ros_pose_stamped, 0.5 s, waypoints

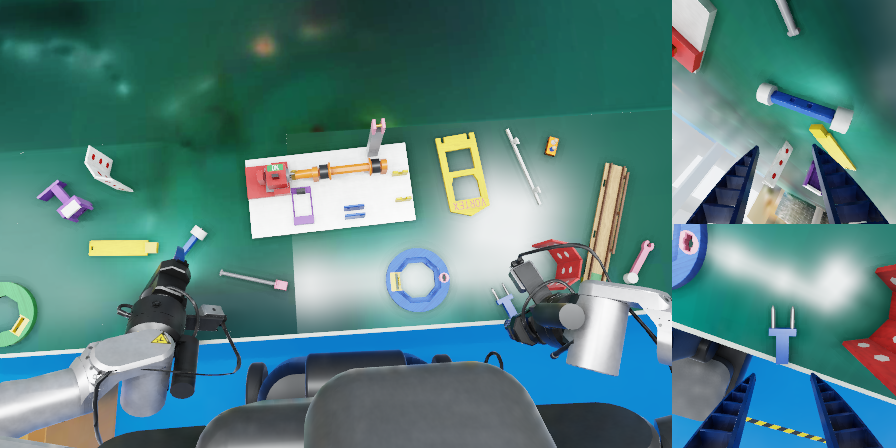R 134 -338 65, 4 1 -100, 38 -92 1, 56. L 282 330 92, 64 10 -76, -66 58 -48, 53. Camera 184 21 1071, 15 -1 -99, -6 -100 0
right_pose: {position: {x: 0.1338, y: -0.3380, z: 0.0651}, orientation: {x: -0.981, y: -0.195, z: -0.021, w: 0.001}}
right_gripper: {position: 0.0563}
left_pose: {position: {x: 0.2815, y: 0.3300, z: 0.0925}, orientation: {x: -0.443, y: 0.827, z: -0.112, w: 0.327}}
left_gripper: {position: 0.0531}

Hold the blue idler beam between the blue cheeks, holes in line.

right_pose: {position: {x: 0.1336, y: -0.3383, z: 0.0642}, orientation: {x: -0.981, y: -0.195, z: -0.021, w: 0.001}}
right_gripper: {position: 0.0568}
left_pose: {position: {x: 0.2963, y: 0.3110, z: 0.0925}, orientation: {x: -0.681, y: 0.666, z: -0.104, w: 0.287}}
left_gripper: {position: 0.0535}
